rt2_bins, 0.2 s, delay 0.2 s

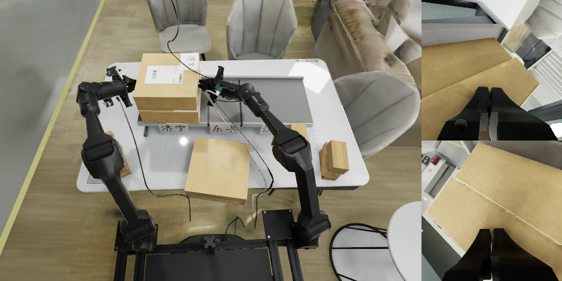R 539 78 243, 55 77 -32, -76 30 -58, 0. L 545 354 243, 69 -51 -52, 71 34 62, 0. Camera -136 49 954, 50 0 -87, -1 -100 -1

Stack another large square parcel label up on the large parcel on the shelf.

0 128 128 128 128 128 128 254 128 128 128 128 128 128 255
